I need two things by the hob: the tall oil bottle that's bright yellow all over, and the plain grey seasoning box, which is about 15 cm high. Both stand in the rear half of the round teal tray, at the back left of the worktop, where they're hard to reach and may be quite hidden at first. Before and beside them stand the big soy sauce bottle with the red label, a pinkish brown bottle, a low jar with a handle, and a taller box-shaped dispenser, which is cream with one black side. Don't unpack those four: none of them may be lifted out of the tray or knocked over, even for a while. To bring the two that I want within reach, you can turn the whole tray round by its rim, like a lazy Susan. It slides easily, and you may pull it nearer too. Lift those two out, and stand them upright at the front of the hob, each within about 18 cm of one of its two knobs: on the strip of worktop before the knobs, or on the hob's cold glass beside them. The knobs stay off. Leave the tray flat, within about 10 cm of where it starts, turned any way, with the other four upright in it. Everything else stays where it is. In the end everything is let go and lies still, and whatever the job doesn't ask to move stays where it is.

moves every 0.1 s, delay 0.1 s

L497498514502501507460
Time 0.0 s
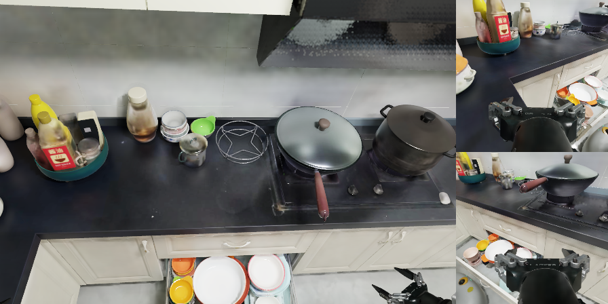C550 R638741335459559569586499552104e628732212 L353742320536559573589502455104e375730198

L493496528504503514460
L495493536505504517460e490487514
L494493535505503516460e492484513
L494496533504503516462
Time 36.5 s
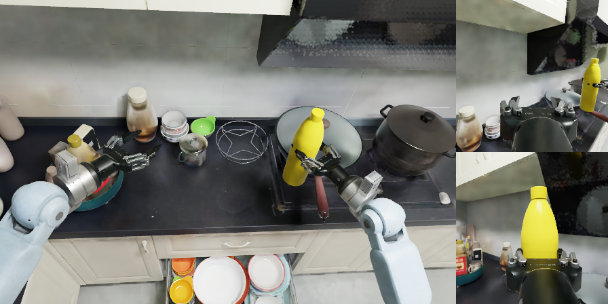C550 R566666407445500584584500555067e636716275 L457654391558515580581501441074e378674254

R532500502499504500490 L468521499497498501500e494507488
R533500502499504500490 L468520499497499501500e496505487
R534499502500504500490 L466519500497498502500
R534500502500505500490 L464519501497497501500
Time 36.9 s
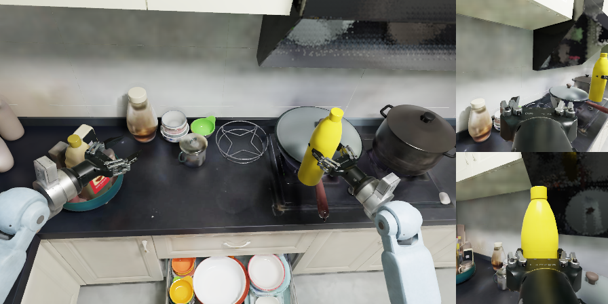C550 R579666407450501587587500550067e637717272 L444660391557517581582501442074e375679250

R533500503499505501490 L466518500498498501500
R532499502499504500490 L466519500498498501500
R532499502499504500490 L466519500497498501500e499503490
R534500502500505501490 L467518500497498501500e501499489
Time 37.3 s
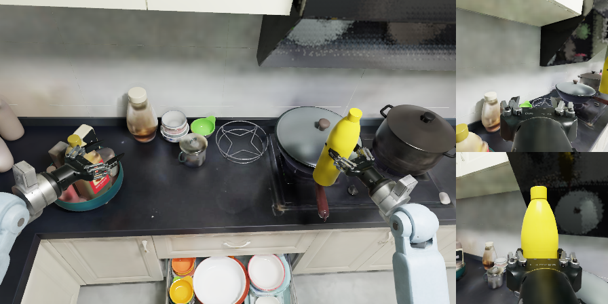C550 R592665408456501590590500544067e637719270 L431666391555518582583501444074e371684247

R533502501500505501490 L465518501498497501500
R532505501500504500490 L465518500498498501500
R531506502500504500490 L465519500497498500500
R531510503499505500490 L465518500497498500500e501500493
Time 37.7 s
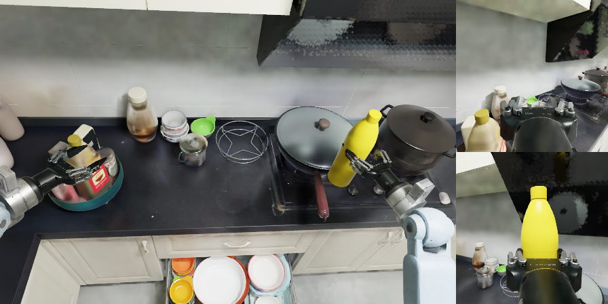C550 R606666408462500592592500538067e638721267 L417671391552520583584502446074e370686244

R530513503499505500490 L466518500497498501500e502497493
R528516503499504500490 L464518500497497502500
R528518503499504500490 L465517500498497501500
R527521503499504500490 L465519500498498500500
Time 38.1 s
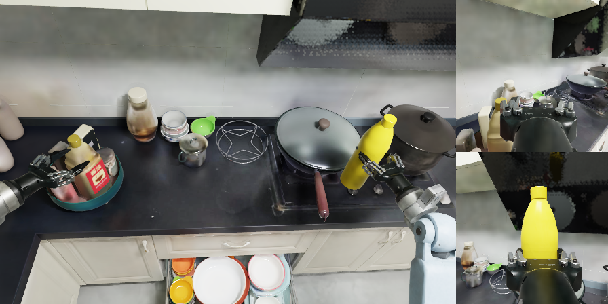C550 R618670408468500595595500532067e639723265 L404676391550523584586502448074e370687242

R525522503499504500490 L466519499497498500500e502497498
R524524503499504500490 L465518500497498501500e504493498
R523525503499504500490 L464518500497497501500
R522526503499504501490 L464518500498497501500
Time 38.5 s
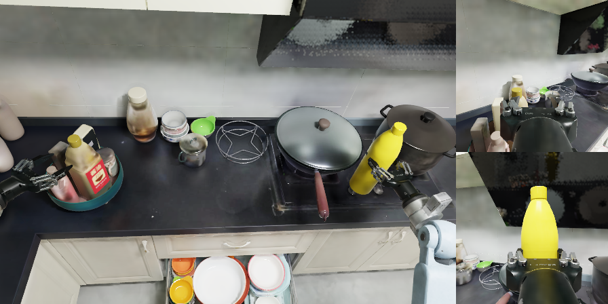C550 R629677409474500597597500526067e639726261 L391681390548524584587501450074e370688242

R522526503499504500490 L465520500497498501500
R522526503499504500490 L466520501497498500500e501497505
R522525503499504500490 L465520502497497500500
R522526503499504500490 L465523503497497501500
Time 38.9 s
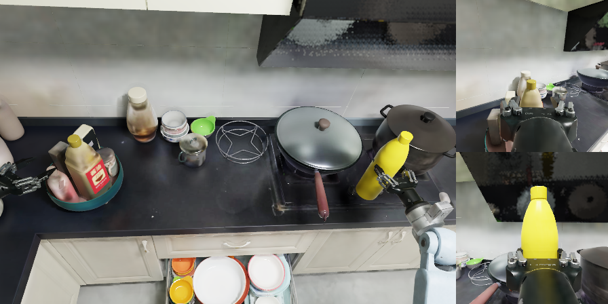C550 R638686409480500598598500520067e639728258 L378687390546526585588501452074e369688243

R523525503500504500490 L466523504497498501500
R523526503499504500490 L467525506497498501500
R523526503499504500490 L467525508497497501500
R523525502499504500490 L470525511497497500500
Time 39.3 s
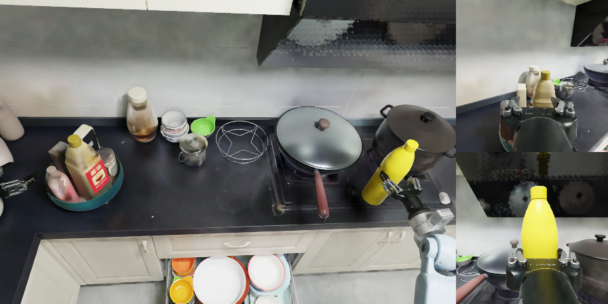C550 R648695410485500599599500515067e639730255 L365693392543528586589502454074e369688247

R523526502499504500490 L472527512497497500500
R522527503499504500490 L476528515497497501500
R521528503499504501490 L478528518497498501500
R519529502499503501490 L483529521497498500500
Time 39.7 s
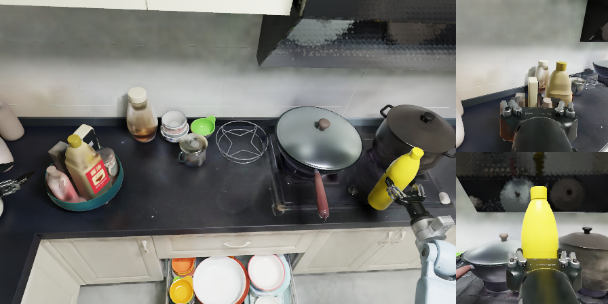C550 R657704410491500600600500509067e639731253 L355702398540529587590502457074e369689255

R517530502499503500490 L484531523497497500500
R511531502 L487529522497497501500
R504528502 L490525519498498501500
R501524501 L492521515
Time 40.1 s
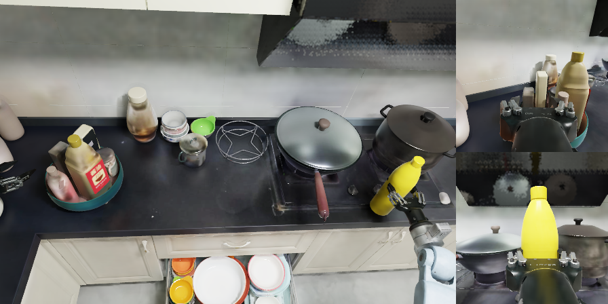C550 R664714411495500600600500505067e639731252 L349711406538531587592502460074e370690264

R499514501 L495515509
R499512501 L497513507498499500500
R498511501 L498511508
R498514501 L497513508
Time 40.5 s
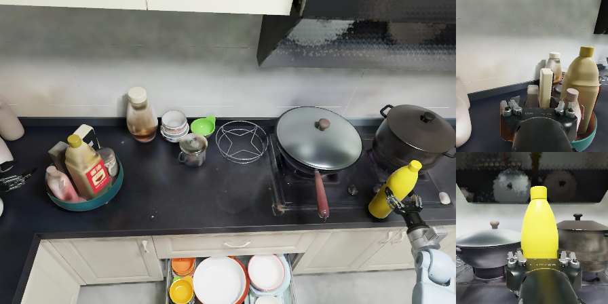C550 R664719411495500600600500505067e639731251 L347715410537531588592502461074e370692270

R498512500 L497511506
R497509501 L498510505498499500500
R497508501 L499509505
R496508501 L500508505
